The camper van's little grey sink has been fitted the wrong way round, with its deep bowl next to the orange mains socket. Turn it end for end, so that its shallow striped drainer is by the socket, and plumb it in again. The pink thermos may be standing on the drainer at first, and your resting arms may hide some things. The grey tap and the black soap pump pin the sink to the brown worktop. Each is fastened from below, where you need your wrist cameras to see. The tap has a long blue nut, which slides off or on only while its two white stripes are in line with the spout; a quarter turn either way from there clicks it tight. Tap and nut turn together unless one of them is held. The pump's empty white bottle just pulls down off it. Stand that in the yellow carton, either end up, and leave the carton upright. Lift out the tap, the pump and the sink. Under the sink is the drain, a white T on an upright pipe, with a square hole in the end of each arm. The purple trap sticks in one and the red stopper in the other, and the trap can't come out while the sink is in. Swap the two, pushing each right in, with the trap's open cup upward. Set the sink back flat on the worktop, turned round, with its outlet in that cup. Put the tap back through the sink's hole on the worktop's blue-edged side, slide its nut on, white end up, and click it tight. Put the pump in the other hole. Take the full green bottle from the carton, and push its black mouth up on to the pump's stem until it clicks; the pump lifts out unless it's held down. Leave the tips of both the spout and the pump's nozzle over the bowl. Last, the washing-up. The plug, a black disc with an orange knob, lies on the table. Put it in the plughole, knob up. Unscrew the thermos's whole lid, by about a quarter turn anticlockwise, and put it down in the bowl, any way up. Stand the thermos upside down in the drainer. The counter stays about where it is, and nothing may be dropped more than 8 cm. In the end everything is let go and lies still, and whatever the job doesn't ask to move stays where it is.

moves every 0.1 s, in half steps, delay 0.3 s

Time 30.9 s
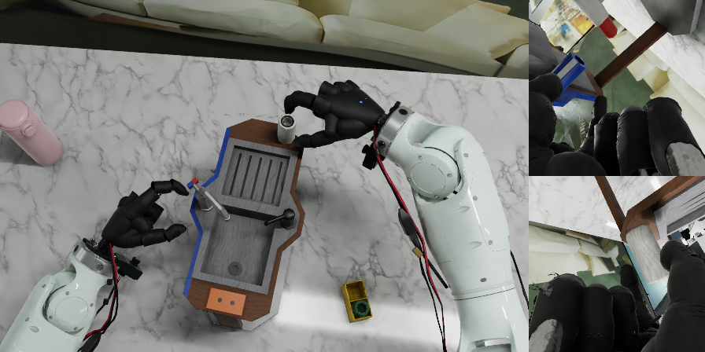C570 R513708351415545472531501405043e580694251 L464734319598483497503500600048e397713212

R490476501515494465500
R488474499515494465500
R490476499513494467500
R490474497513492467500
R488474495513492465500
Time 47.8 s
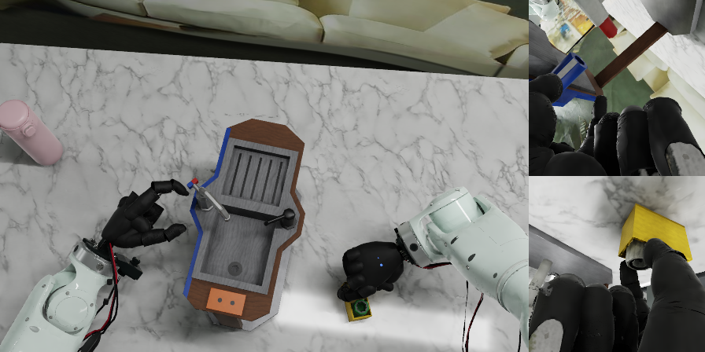C570 R543764292500586449600500502025e590667258 L464734319598483497503500600048e397713212

hold
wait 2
R498472498500504498500
R496442496498508496500
R488424499497520490500
R482424497495530484500
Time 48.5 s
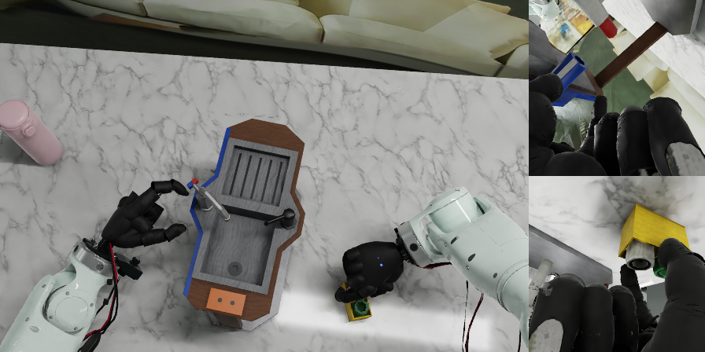C570 R543763291501586448600499501040e593665257 L464734319598483497503500600048e397713212

R481436493495524488500
R484452495497516492500
R488462497498514494500e511460489
R488462497497516492500e507456491
R492464499497516490500
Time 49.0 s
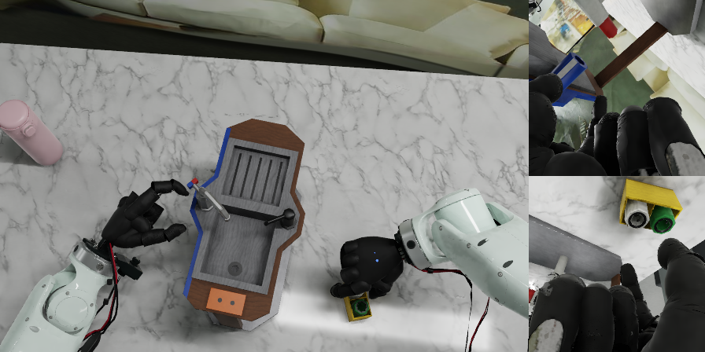C570 R540748290499583444597488481040e601656249 L464734319598483497503500600048e397713212

R490464497495514492500
R490464497495514492500
R488464499497516492500e501460492
R488466499497516492500e500456494
R490468499497514490500
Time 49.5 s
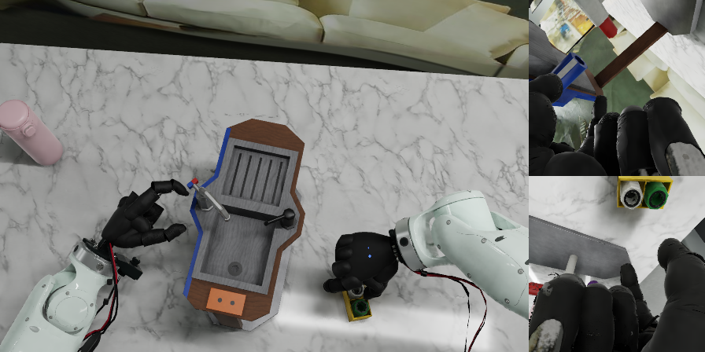C570 R537740289496581441592480467040e603648246 L464734319598483497503500600048e397713212

R488466499495516490500
R488466501497516492500
R482454501495522488500
R476442502491530487500
R472436504493530485500
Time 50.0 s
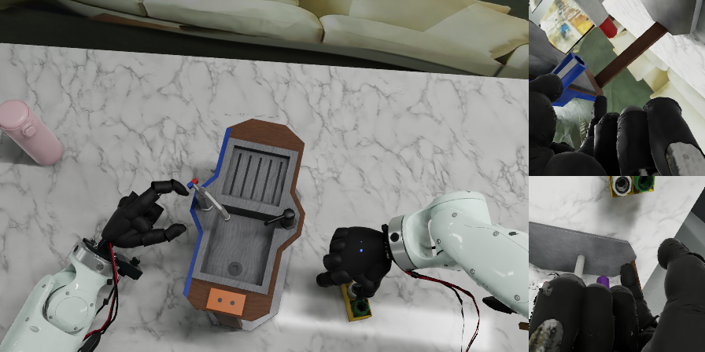C570 R533732289493579439585472455040e603639244 L464734319598483497503500600048e397713212

R472440506493530483500
R470442506493530483500
R471442508493532485500
R471444510491532485496
R469444514491532485500
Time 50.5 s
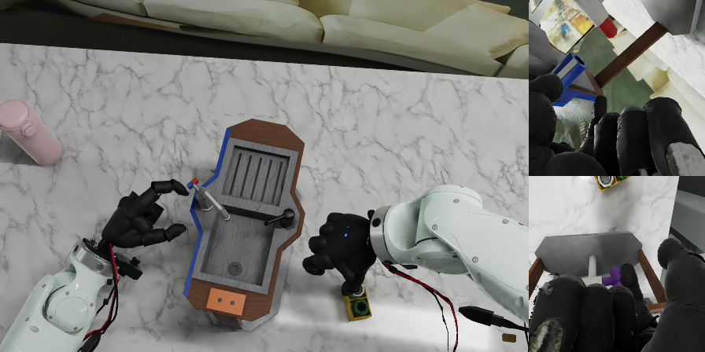C570 R526718290485574435563456436040e600628243 L464734319598483497503500600048e397713212

R467446519493530485500
R467448519493530485500
R466452523491532485500
R466454525491532487500
R464458529491532487500
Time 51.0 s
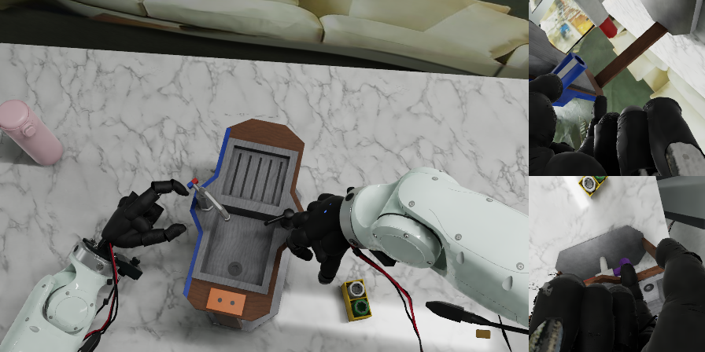C570 R519705293474570433535442426038e592617246 L464734319598483497503500600048e397713212

R462462531491532485500
R461466533491532485500
R459468533491532487500
R455474536491534487500
R453482536489534487500
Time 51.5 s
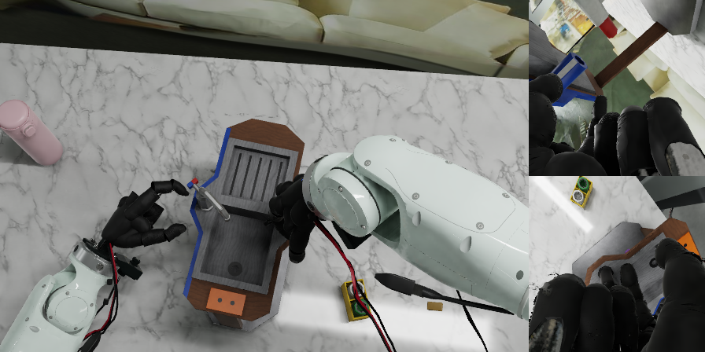C570 R510696299463567435504432427038e579610252 L464734319598483497503500600048e397713212

R449490538487532487500
R447494540487532487500
R445500540489532489495
R449504538491528491495
R460506529491520493500
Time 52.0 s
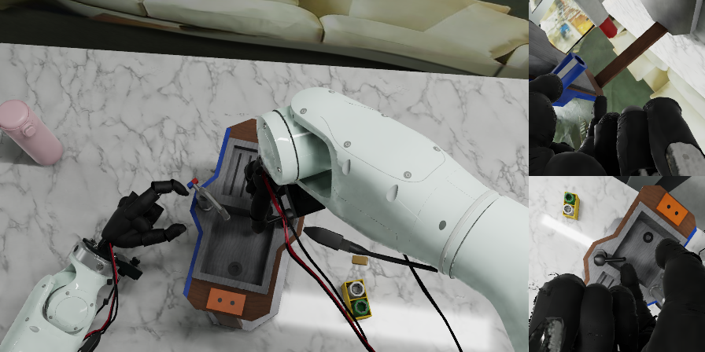C570 R498691307453565440475425439038e562609260 L464734319598483497503500600048e397713212

R468508523494516494500
R476508520496514494500
R479508516496510496500
R483506513498508498500
R487506511498508498500
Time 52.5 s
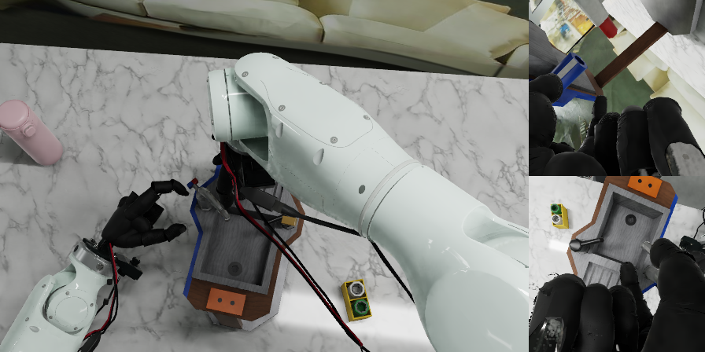C570 R488693314447564445459424450033e547613266 L464734319598483497503500600048e397713212

R487504509498508498500
R489504509498508498500
R489504509498506496500
R489504509498506496500
R494504506
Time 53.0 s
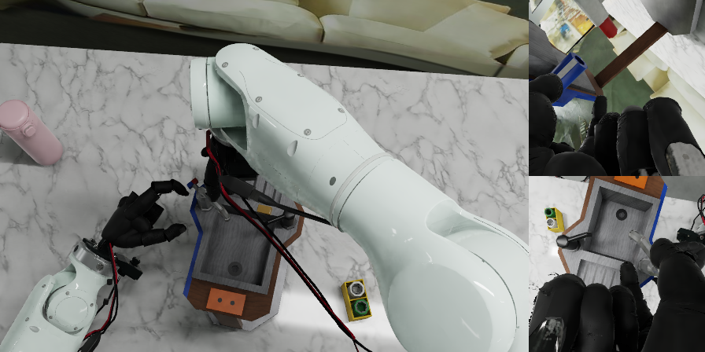C570 R484694316444564447455423454033e541616268 L464734319598483497503500600048e397713212

R500502504
hold
hold
R498506496 L518498499502502500500
R493512491 L532494497
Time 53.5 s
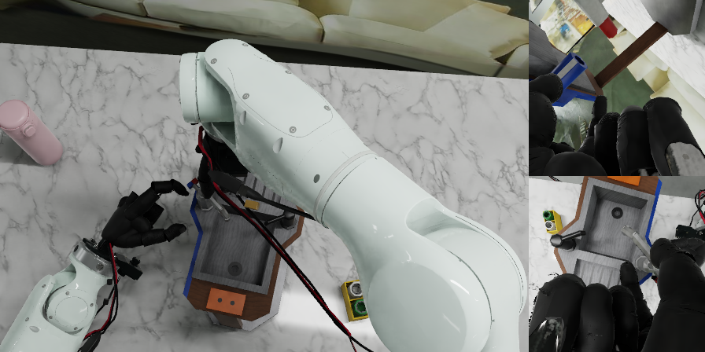C570 R483694317444564448453424456033e538617268 L464734319598483497503500600048e397713212

R489512485 L536492497
R491508489 L530492496
R495506492 L520494496
R496506494 L516496499
R494506494 L516498499
R494506494 L518496499
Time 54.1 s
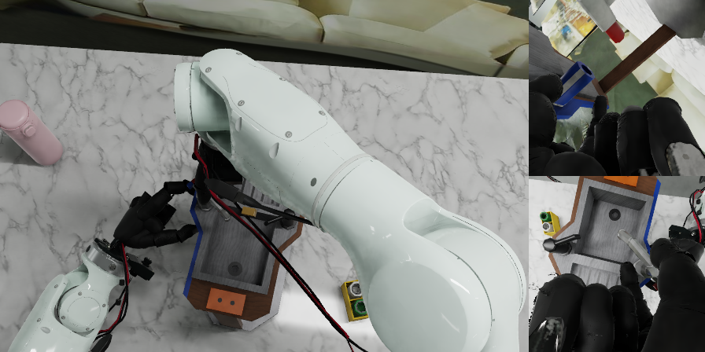C570 R481697315444565448452424456033e538618268 L471733319598483496504499600048e399715212

R493506493 L518494499
R493506493e492492495 L516494501
R494504494e491490493 L514496501
R500500500504498500468 L508498499500500498460
R500498502502500500468 L504498500500500498460
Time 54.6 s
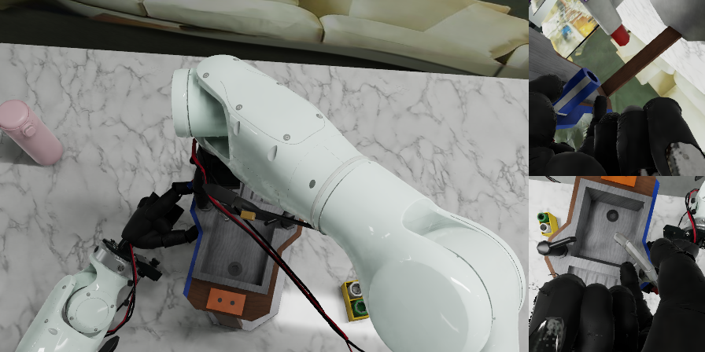C570 R479698313443564448453423457033e538618268 L474732319598483496504500600048e400715212

R500498500500500500495 L502498500500500500481
L502500500500500500481
L502500500500500500481
hold
hold
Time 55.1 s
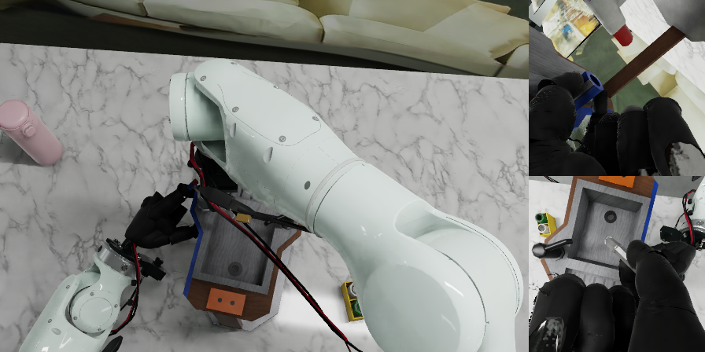C570 R479699313444565448453424456005e537617268 L475732319598482496503499600022e401716212

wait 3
R504498504502484500498
R506498506502468500498
R507498507500462500498
R505500508500464500498
R505500510500464500498
R505500510500464500498
R505500510500464500498
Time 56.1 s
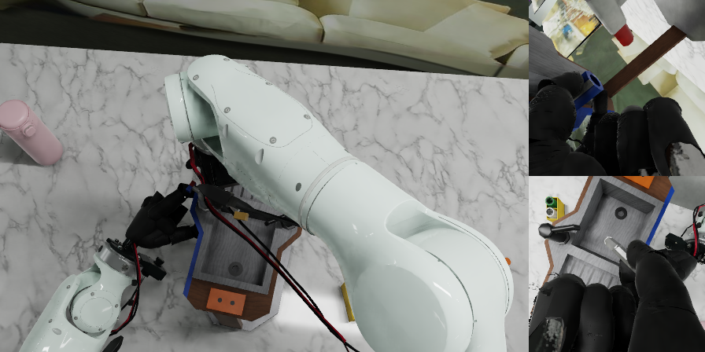C570 R481698314459565436466424445005e535618268 L475732319598482496503499600022e401716212

R505500510500464500498
R503500510500464500498
R503500510500464500498e495524510
R501500510500464500498e495524510
R499500510498464502498
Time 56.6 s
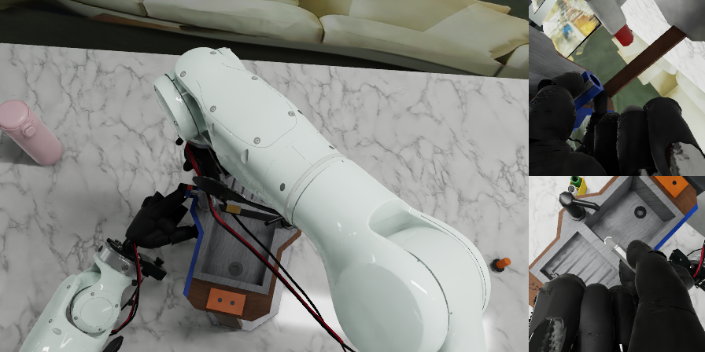C570 R482698316483565426486424437005e532622269 L475732319598482496504499600022e401716212

R499500510500462502498
R499500508500464500498
R497500508500464500498
R497500510500462500498
R497500508500462500498
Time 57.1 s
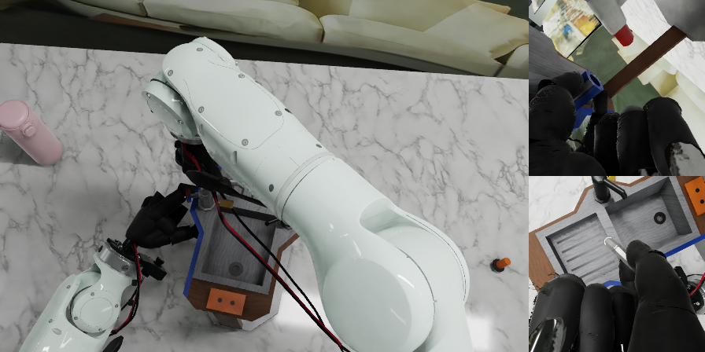C570 R483698319509565424508424436004e529626271 L475732319598482496504499600022e401716212

R497500508500464500498
R495500508500464500498
R495500508500464500498
R495500508500462500498e496516504
R495500508500462502498e498516504
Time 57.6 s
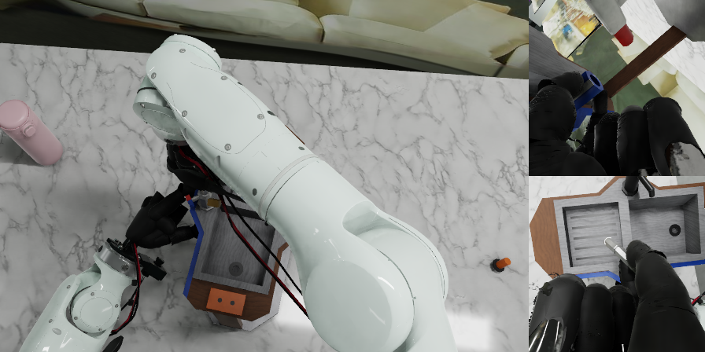C570 R482698321534565432529424442004e526629271 L475732319598482496504499600022e401716212

R490502505498464502499
R492500505498464502499
R494502502498478500499
R496502500
R498504498
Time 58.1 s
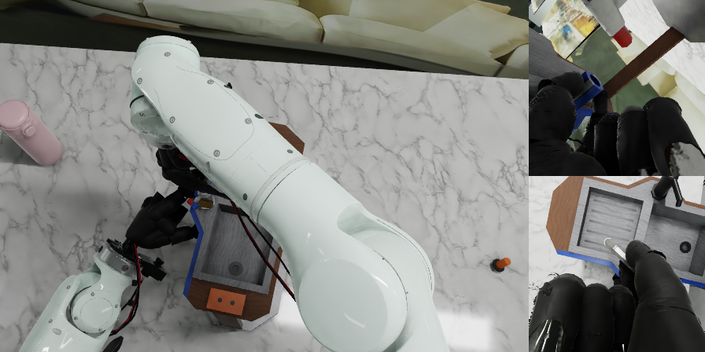C570 R481698323555565448547424456004e524631271 L475732319598483496504500600022e401716212

R498502498
R498502498
R498502498
R498504498
R498504496
R498502496
R498502496
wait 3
L500504500
L500510500
L500512500
L500516500
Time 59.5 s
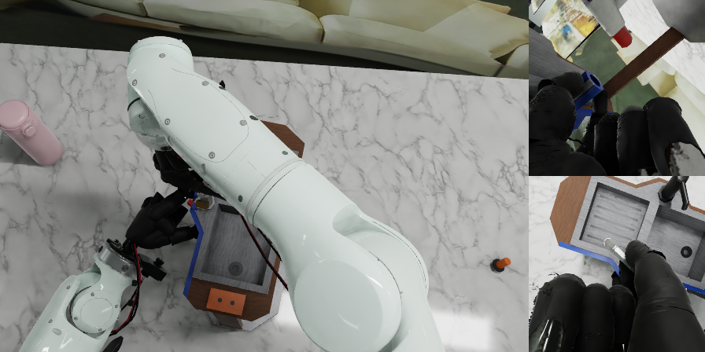C570 R481698323557564449548423457004e523631271 L475732318598482496504499600022e401716212

L500520500
L500522500
L500524498
L500526498
L500520500
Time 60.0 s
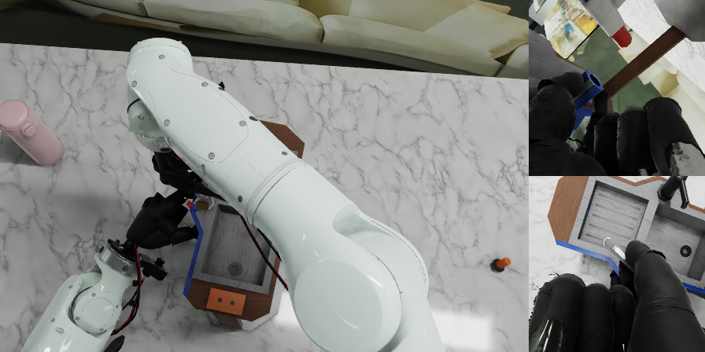C570 R480698323557564448548423458004e523631271 L475734319598482496504498600022e402716212

L500520500
L500520500
L498520500
L498514500
L500510500
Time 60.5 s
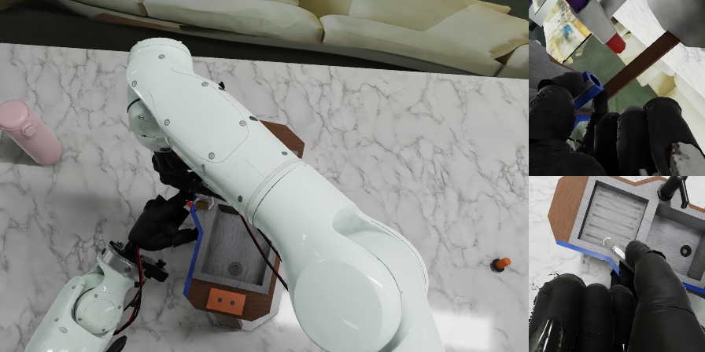C570 R480698323557564448548423457004e523631271 L475737319598482496504499600022e403717213

L500508498
L500508498
L498508500
L498510500
L498510500
L498510498
L498508498
L498508498
L500510500
L498510500
L498510498
L498508498
L498508498
L498508500
L498510500
L498510500
L498510498
L498508498
L498508498
L498508498
L498510500
L498510500
L498508500
L500506500
L500506500
L500506498
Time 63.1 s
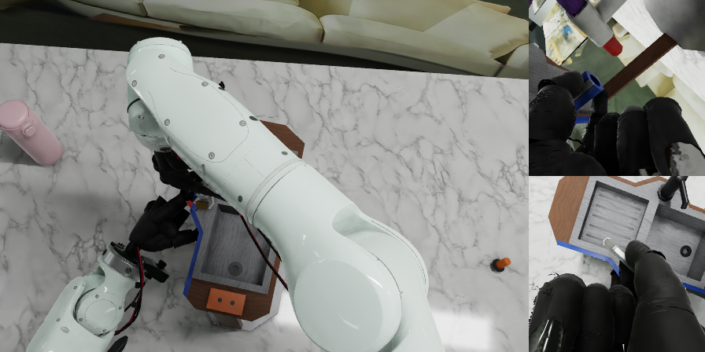C570 R480698323557564449548424457004e523632271 L475738319598482496504499600022e402716213

L500506498
R500500500500500500530 L470510500500500502490
R500500500500500500530 L440512501500502504490
R500500500500500500519 L442514503500500506490
R485482515500502502500 L460520503504502520490
R470464528 L472526500506506530490
R476464524503512516500 L468524505509508535490
R491474513506522528500e561464513 L470522504511510537490
R521468510506526528500 L472522504511510537490
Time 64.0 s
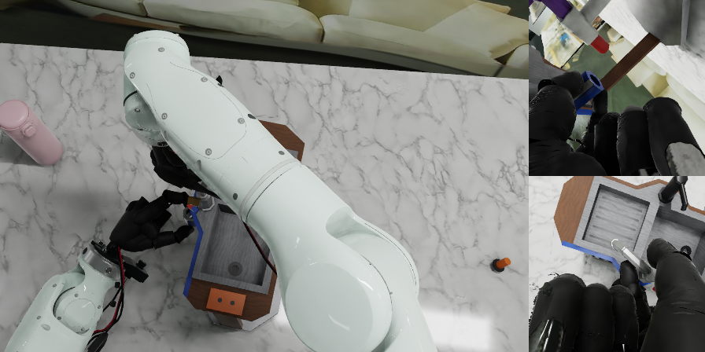C570 R479694326557564449547423457029e523631271 L465742318600494493507497600022e397714214

R512472497505524532500 L472524504511508535490
R520480494506522528500 L472524504511508535490
R526484494506522528500 L472524504511508537490
R527488490504524528500 L474522504511510537490
R531492487504524528500 L476522504511510535490
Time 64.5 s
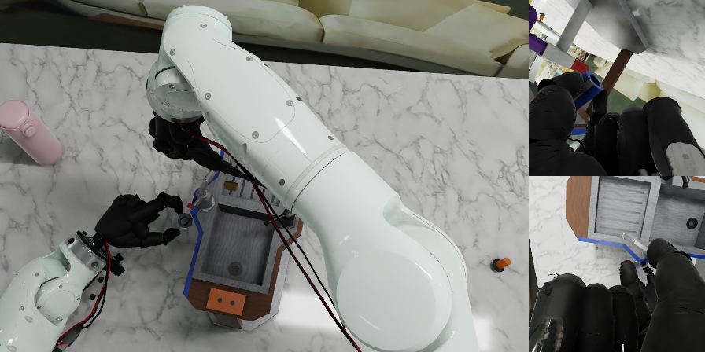C570 R479688328526578444554440441029e537626271 L459748319595527485518491598022e391709217

R533496483506524530500 L476524504511508535490
R535500481506524530500 L476524502511508537490
R538504479504524528500 L476524500511510537490
R540508479504524528500 L476522502511510535490
R542510479504524528500e599524462 L476524502511510535490
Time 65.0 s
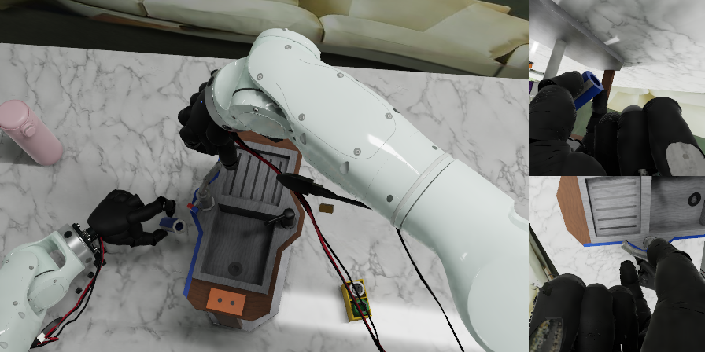C570 R486686326491584447552458426029e562620267 L453755319580558482529489595022e386705219

R542514477504524528500e597532458 L476524502511510535490
R540516473504524530500 L476524502511508535490
R540518471504524530500 L476524502511508537490
R542522473502524530500 L478524502511510537490
R542524473502524530500 L478522502511510535490
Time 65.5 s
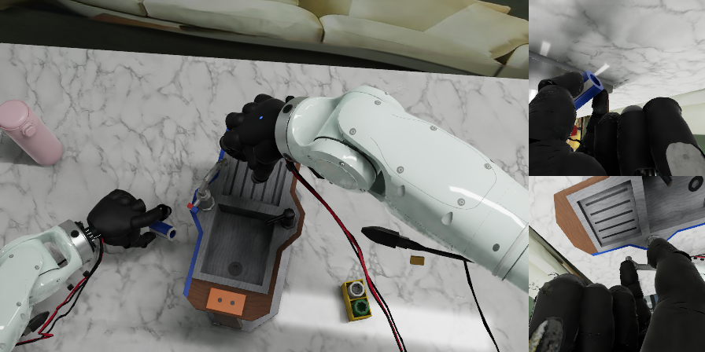C570 R496687323459581457542475413029e585624257 L446761320556581483541491591022e382701221

R542526473504524528500 L478522502511510535490
R538526471504524528500 L478524500511508535490
R536528473502524530500 L484528501508506527490
R536530473502526530500 L488532499506506522490
R534532473502526530500 L492540501503504512490
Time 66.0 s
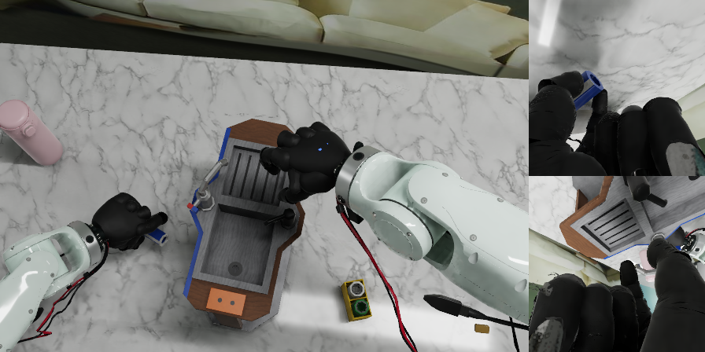C570 R507691318432568474526490404029e603634242 L440767320525596489550497587022e381699223

R530530474502524530500 L498548500
R528532476502524528500 L500532500
R524534478502526528500 L500512500
R518536478502526530500 L498506498
R516538479502524530500 L498506498
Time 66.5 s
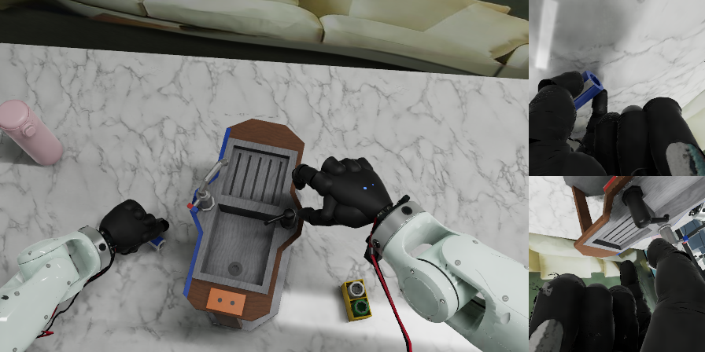C570 R515696314413548495505500400029e611645229 L439775321515598491553499585022e382700224

R510542479502524530500 L498506496
R505542482502524530500 L498506496
R495544482500522528500 L498506496
R491542487500520524500 L498506496
R491534489499514516500 L498506496
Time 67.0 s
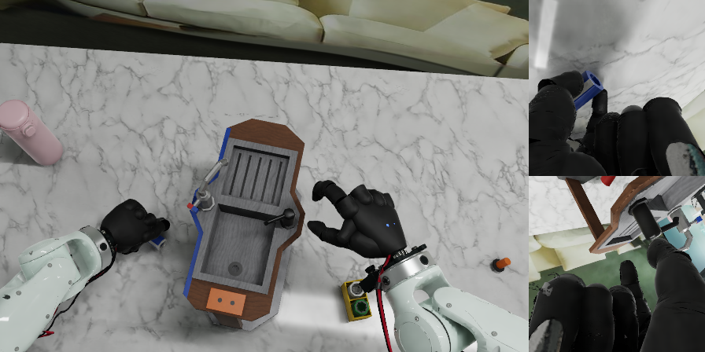C570 R519703311405523519481504402029e613653226 L439775321515598492553499585022e382701224

R491526493499510512505 L498506496
R492520497501508512505 L498506496
R490518497501508512500 L498506496
R490518497499508510500 L498506496
R490518497499508510500 L498506496
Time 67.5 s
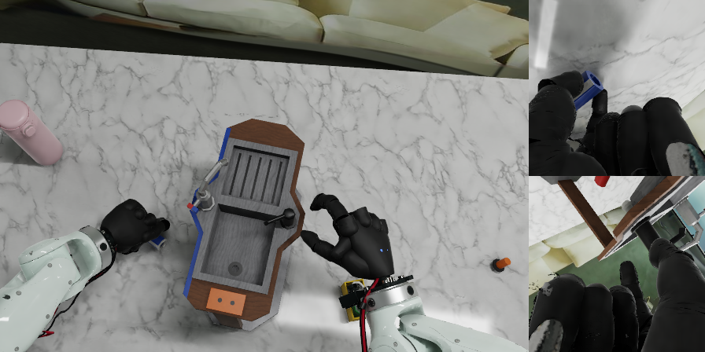C570 R518709309406507532468502405033e610659233 L439775321515598492553499585022e382701224

R492516497501508510500 L498506496
R496510496500504506500 L498506496
R498506498 L498506496
L498506496
L498506496
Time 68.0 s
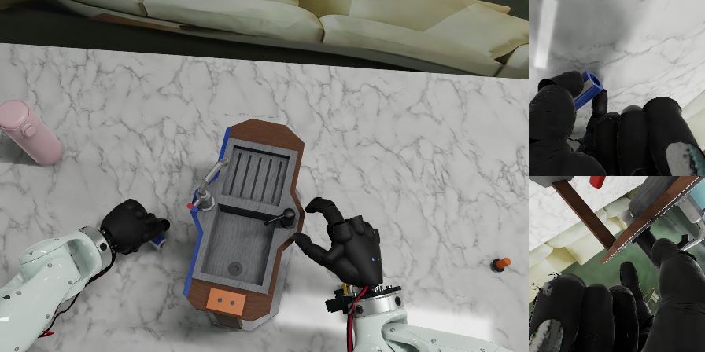C570 R516712309407500538462500407033e607664238 L439775321515598492553499585022e382701224

L498506496
L498506496
L498506496
L498506496
L498506496498498502514
L498506496
L498506496
L500502500500500500492
L500500502500500500491
hold
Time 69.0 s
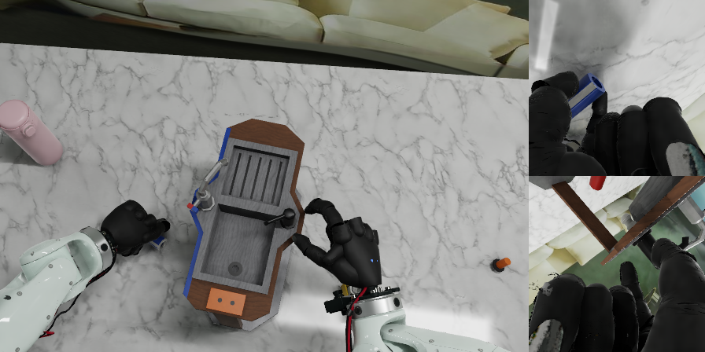C570 R516713309407500538462500407033e607665238 L439776320515599491552500585030e382701224

hold
hold
hold
L500498500500500498522
L500498500500500500522
L498500500500500500511
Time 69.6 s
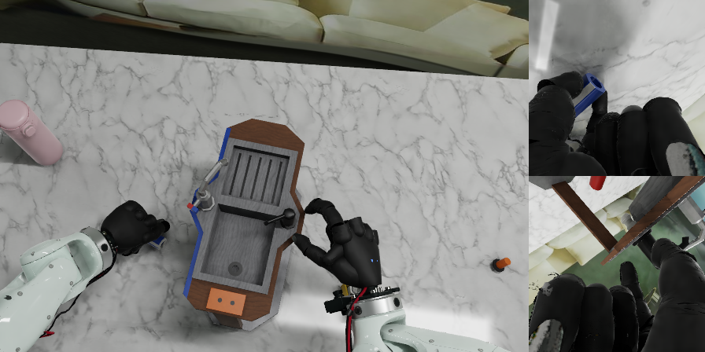C570 R516713309408500538462500408033e607665238 L439776320514599491552500585023e382701224

hold
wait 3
L500472502
L502444502500500498500
L514428505493502485500
L523430506486502473500
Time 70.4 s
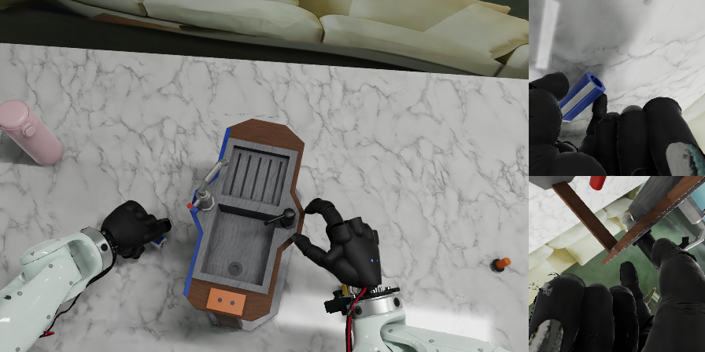C570 R516713309408500538462500408033e607665238 L439775320515598490552501585041e382700225

L523428514484500471500
L523430516484500471500
L523428516484500471500
L523430516484500471500
L521428516484500469500
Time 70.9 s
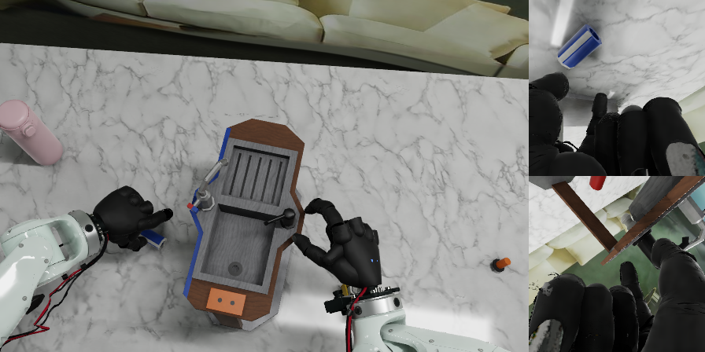C570 R516713309408500538462500408033e607665238 L445757320536591477554500584041e380697227

L522428518484500469500
L522428518484500469500
L524428518484500469500
L523430516482500471500e501484534
L525432514482500471500e501484532
